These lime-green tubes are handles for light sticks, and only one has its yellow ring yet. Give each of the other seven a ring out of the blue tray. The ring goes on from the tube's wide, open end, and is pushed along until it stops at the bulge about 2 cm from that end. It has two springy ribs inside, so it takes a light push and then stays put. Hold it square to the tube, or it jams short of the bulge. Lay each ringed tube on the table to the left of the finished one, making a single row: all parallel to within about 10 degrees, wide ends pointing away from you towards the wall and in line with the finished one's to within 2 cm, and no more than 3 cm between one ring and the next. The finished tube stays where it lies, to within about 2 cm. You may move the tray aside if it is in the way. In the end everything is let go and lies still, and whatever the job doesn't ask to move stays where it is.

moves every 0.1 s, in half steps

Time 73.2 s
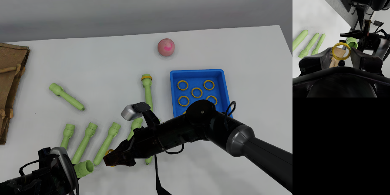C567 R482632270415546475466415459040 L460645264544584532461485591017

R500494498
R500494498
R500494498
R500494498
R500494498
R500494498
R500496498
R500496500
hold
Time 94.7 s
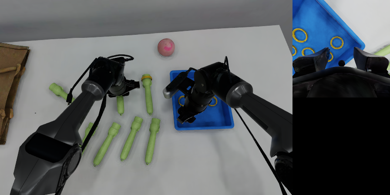C567 R540668311498600498430497429053 L479683334500599515401502487017

R516512522507504495500 L488512501
R509512515504504496500 L488512501
R505514512 L490510501
R501514512 L492508501
R501514510506502499500 L492506501
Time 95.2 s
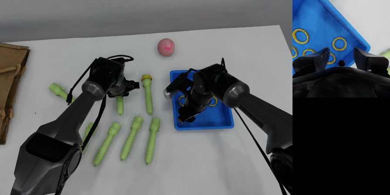C567 R541672312499600499429499429053 L479684334500599515401502487017

R501508508 L492506501
R503504506 L492506501
R504502504 L492506501
R504502504 L492506501
R504502504 L494506501
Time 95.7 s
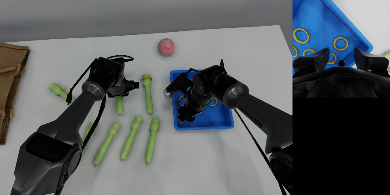C567 R541672312500600501429500429053 L479684334499599515401501487017

R504500502 L496506500
L496504500
L498502500
L498502500
R502500504 L498504500
L498502500
L498502500
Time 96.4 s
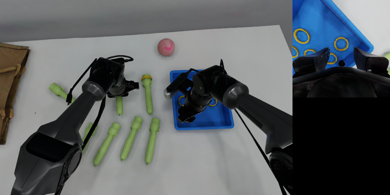C567 R541673313500600501429501430053 L478684334499599515401501487017

L498504500
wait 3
L498502500500500500514
L498502500500500500509
L498502500500500500506
hold
hold
